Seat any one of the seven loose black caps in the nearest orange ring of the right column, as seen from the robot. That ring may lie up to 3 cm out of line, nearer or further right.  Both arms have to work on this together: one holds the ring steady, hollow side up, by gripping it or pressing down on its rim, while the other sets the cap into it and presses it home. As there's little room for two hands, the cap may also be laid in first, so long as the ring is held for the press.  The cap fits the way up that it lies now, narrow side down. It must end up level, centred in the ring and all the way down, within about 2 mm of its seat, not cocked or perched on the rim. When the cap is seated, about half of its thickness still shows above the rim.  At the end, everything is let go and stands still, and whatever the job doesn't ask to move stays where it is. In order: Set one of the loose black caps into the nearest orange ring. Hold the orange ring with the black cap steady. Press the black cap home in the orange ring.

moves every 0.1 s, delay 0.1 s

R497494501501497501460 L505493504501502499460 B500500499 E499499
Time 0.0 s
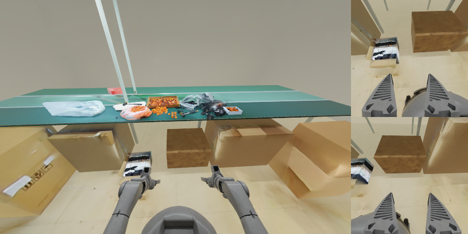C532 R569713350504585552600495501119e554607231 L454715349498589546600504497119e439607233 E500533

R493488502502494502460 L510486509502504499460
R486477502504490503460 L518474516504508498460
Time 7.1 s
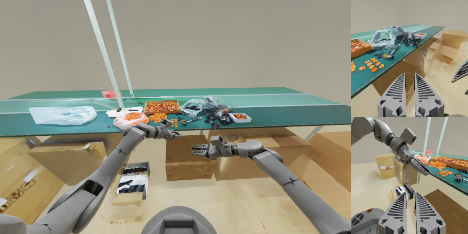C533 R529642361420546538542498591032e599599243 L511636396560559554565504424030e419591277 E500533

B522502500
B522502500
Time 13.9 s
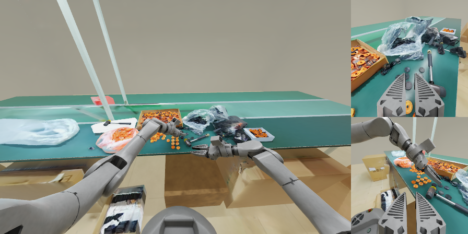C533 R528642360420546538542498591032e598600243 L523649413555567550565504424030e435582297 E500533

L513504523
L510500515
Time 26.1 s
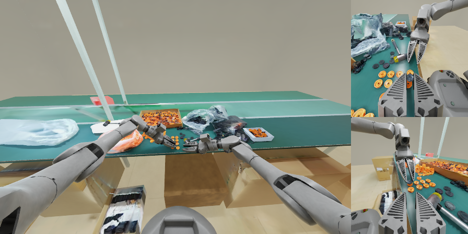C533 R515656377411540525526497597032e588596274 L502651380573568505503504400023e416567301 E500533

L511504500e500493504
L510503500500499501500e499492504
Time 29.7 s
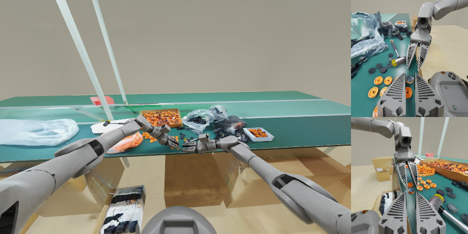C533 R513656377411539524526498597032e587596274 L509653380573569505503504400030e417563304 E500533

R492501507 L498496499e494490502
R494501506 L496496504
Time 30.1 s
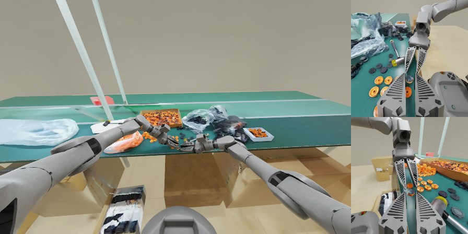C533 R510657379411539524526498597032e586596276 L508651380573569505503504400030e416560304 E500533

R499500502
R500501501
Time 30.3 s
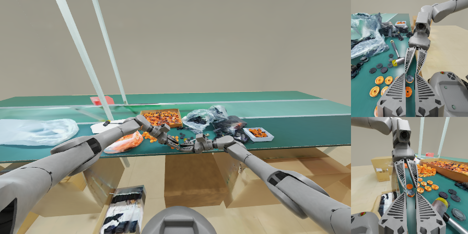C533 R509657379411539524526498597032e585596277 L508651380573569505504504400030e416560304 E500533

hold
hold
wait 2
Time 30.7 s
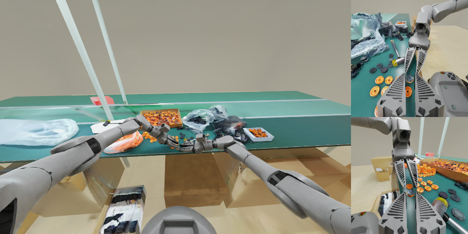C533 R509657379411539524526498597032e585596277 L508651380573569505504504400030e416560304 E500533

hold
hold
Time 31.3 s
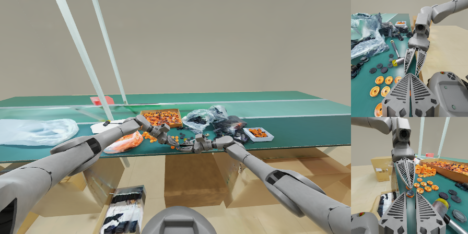C533 R508658380411539525526498597032e584596277 L508651380573569505504504400000e416560304 E500533

R493501502
R494501502
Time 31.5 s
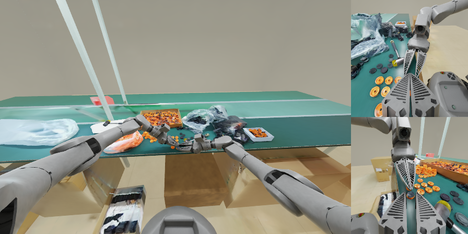C533 R506658380411538525526498597032e583596278 L508651380573569505503504400000e416560304 E500533

R496501501 Le499494502
R498500500 Le499493503
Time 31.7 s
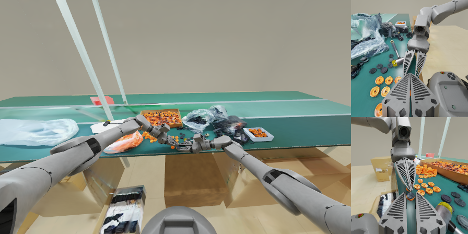C533 R505658380411538525526498597032e582596278 L508651379573569505503504400000e416560304 E500533

R499501500 L499496504
L500498501
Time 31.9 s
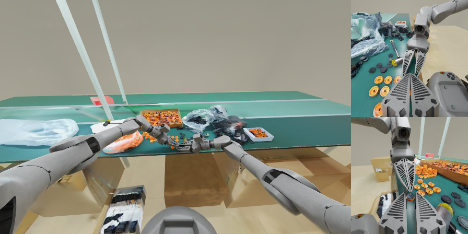C533 R505658380411538525526497597032e582596278 L508651380573569505504504400000e416559305 E500533

Re504498501 L500501499
Re504498501
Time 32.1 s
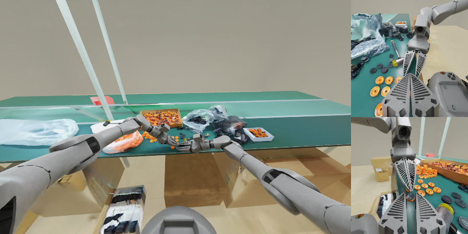C533 R504658380411539524525498597032e582596278 L508651380573569506504504400000e416559305 E500533

R503498502
R502498501
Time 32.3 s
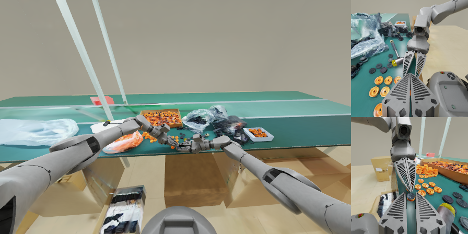C533 R504658380411539524525498597032e583595279 L508651380573569505503504400000e416559305 E500533

hold
hold
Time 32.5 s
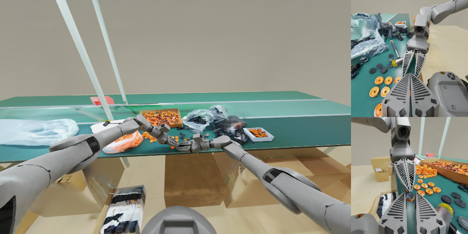C533 R504658381411539525526497597032e583595279 L508651380573569505503504400000e416559305 E500533

hold
hold
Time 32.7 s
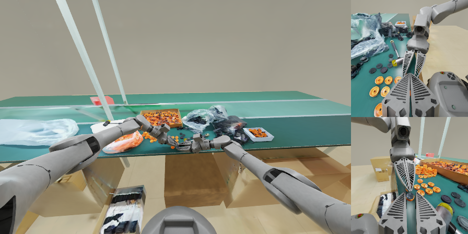C533 R505658381411539525526497597032e583595279 L508651380573569505504504400000e416559305 E500533

hold
hold
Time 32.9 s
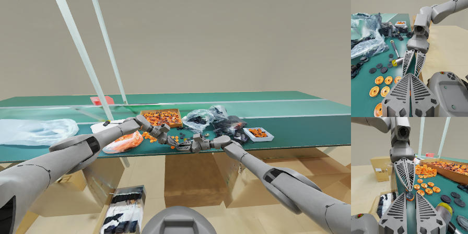C533 R505658381411539525526498597032e583595279 L508651380573569505504504400000e416559305 E500533

hold
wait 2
R500500500500500500489 L501501500
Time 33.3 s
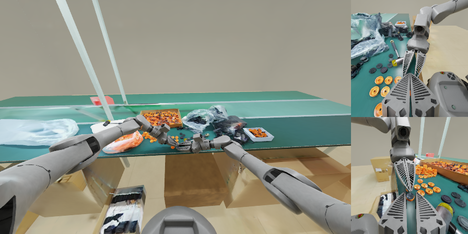C533 R505658381411539525526498597032e583595279 L508651380573569505504504400000e416559305 E500533

R500500500500500500489 L502503500
R500500500500500500494 L503504500
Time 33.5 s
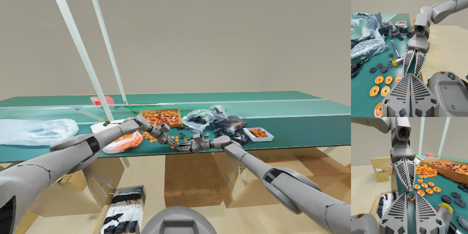C533 R505658380411539525526498597026e583595279 L508651380573569506504504400000e416559305 E500533

L503504500
L503505499
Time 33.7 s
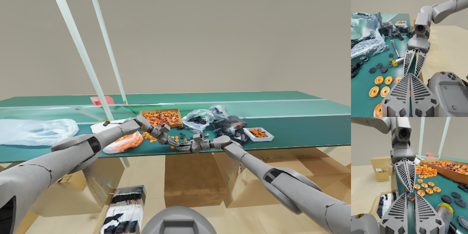C533 R505658380411539525526498597025e583595279 L508652380573568506504504400000e417559305 E500533

L503505499
R500500500500500500506 L502505499
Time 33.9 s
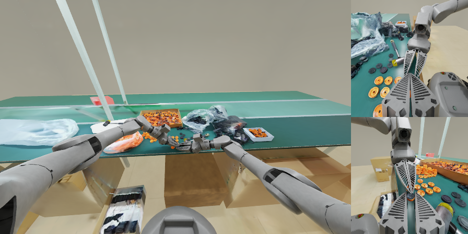C533 R505658380411539525526498597025e583595279 L509652380573568506504504400000e417559306 E500533

L501505499
L500505498e499497501
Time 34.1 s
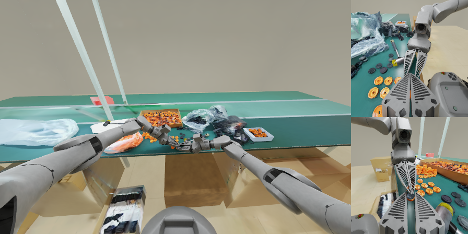C533 R505658380411539525526498597025e583595279 L509653381573568506504504400000e418559306 E500533

L500505498e499496501
hold
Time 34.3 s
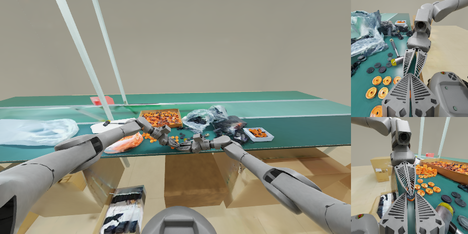C533 R505658380411539525526498597025e583595279 L509654380573568505504504400000e418559306 E500533

L500502500
L500502499
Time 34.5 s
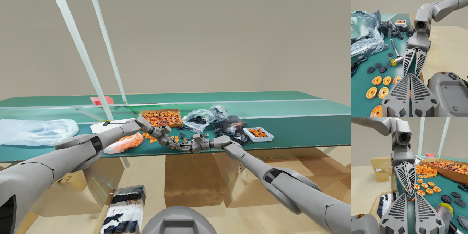C533 R505658380411539525526498597025e583595279 L509654380573568505504504400000e419559307 E500533

Re505497501
Re505497501
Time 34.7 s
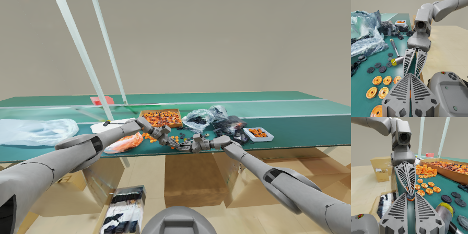C533 R504658380411539525526498597025e583595279 L509654380573568505504504400000e419559307 E500533

hold
hold
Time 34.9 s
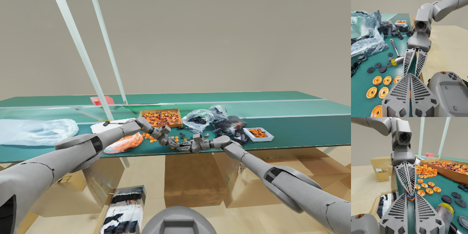C533 R504658380411539524526498597025e584595279 L509654380573568506504504400000e419559307 E500533

hold
hold
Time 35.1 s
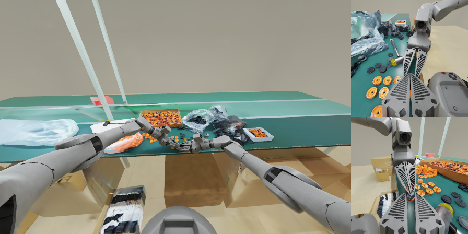C533 R504658381411539524526498597025e584595279 L509654380573568506504504400000e419559307 E500533

hold
R500500500500500500514
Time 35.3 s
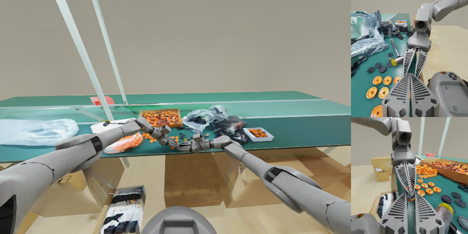C533 R504658381411539524526498597025e584595279 L509654380573568506504504400000e419559307 E500533

R500500500500500500509
R500500500500500500505
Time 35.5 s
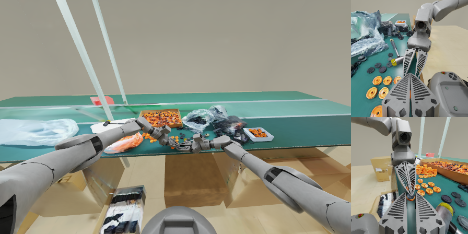C533 R505658380411539524526498597031e584595279 L509654380573568506504504400000e419559307 E500533

hold
hold
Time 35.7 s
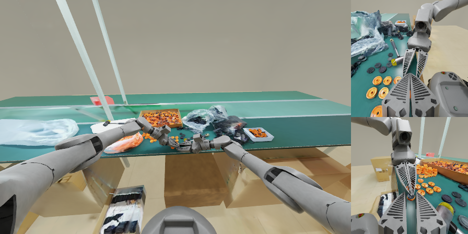C533 R505658380411539524525498597034e584595279 L509654380573568506504504400000e419559307 E500533

hold
L499494500
L498487500
R505497499 L487477500
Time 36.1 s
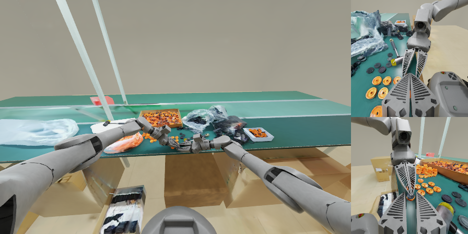C533 R505658380411539524526498597034e585595279 L509654380572569505503504400000e418558306 E500533

R511495497 L477469502
R520491493 L470468503
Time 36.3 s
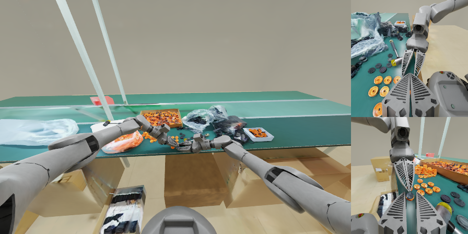C533 R506657380411539524526497597034e586595279 L506650379572569505503504400000e415557305 E500533

R528488491 L468469502
R532486490 L472472502
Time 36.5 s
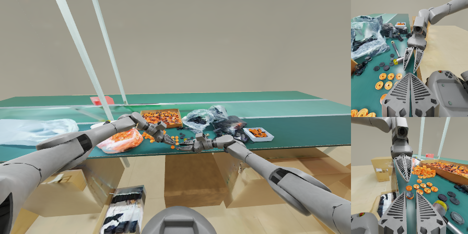C533 R510655380411538525525497597034e589594277 L500645379572569505503504400000e410554303 E500533

R532485489 L476476502
R527487490 L485482503
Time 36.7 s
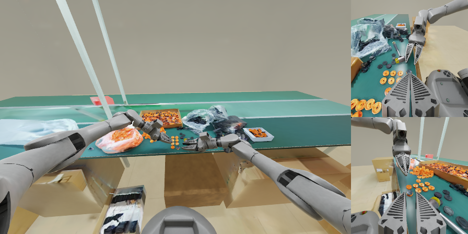C533 R515651378411538525526497597034e594593275 L495640379572569505503504400000e407552302 E500533

R523490491 L490487503e492487498
R515494494 L497490502e495488500
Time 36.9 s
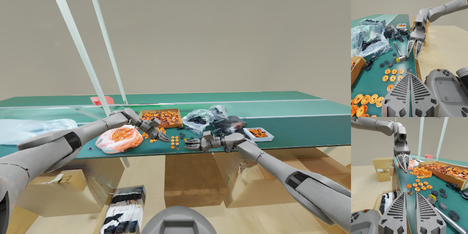C533 R520648377411538525526497597034e597592273 L492639378572569505503503400000e405550301 E500533

R510497495e513493497 L499490505
R505499496e509495498 L501492504
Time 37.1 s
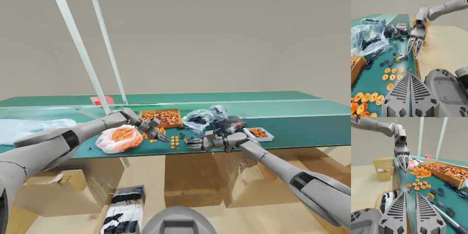C533 R523647375411539524526498597034e600591272 L491638379572569505504503400000e405548301 E500533

R504498500 L501494503
R500497502 L502494503
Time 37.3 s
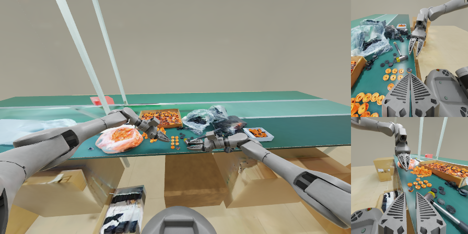C533 R524648375411539524526499597034e601591271 L491637379572569505503504400000e405548301 E500533

R500497502 L501496502
R501497502 L501498501
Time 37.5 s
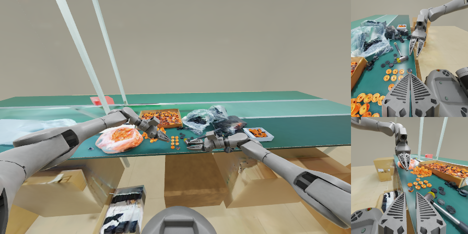C533 R524648375411539524525498597034e601591271 L492637379572569505504504400000e405548301 E500533

R501498501
R500498501
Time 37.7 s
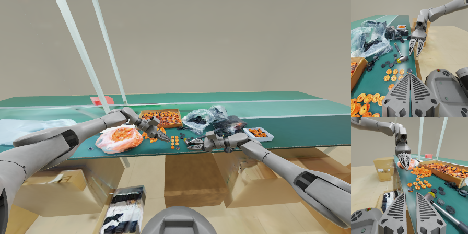C533 R524647375411539524526498597034e601591271 L492636379572569505504504400000e405548301 E500533

hold
hold
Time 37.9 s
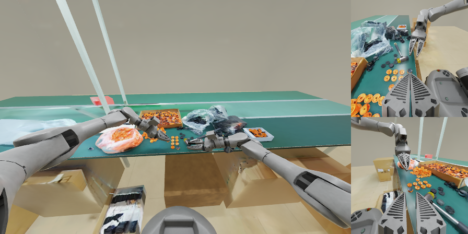C533 R524647375411539524526498597034e601590271 L492636380573569505504504400000e405548301 E500533

hold
hold
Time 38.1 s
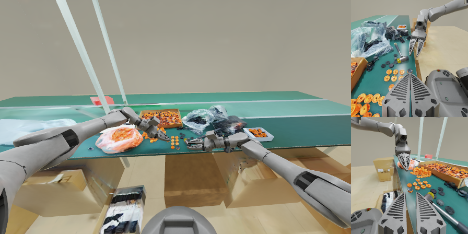C533 R524647375411539524526498597034e601590271 L492636380573569505504504400000e405548301 E500533

hold
hold
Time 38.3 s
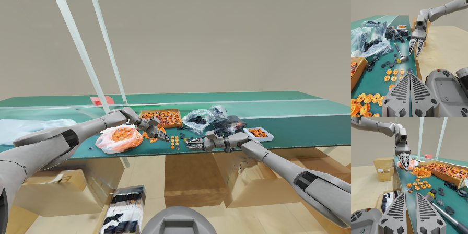C533 R524647375411539524526498597034e601590271 L492636380573569505504504400000e405548301 E500533

hold
hold
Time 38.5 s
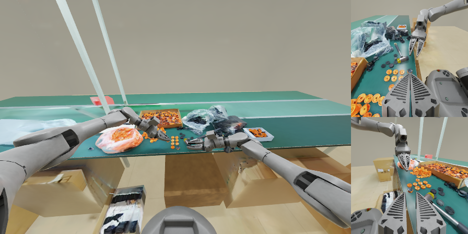C533 R524647375411539524526498597034e601590271 L492636380573569505504504400000e405548301 E500533

hold
hold
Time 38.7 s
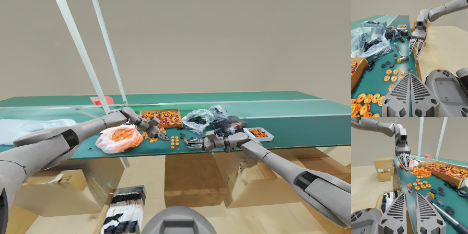C533 R524647375411539524526498597034e601590271 L492636380573569505504504400000e405548301 E500533

hold
hold
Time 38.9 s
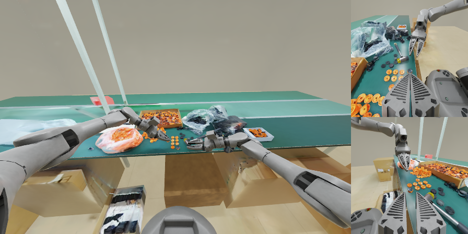C533 R524647375411539524526498597034e601590271 L492636380573569505504504400000e405548301 E500533

done
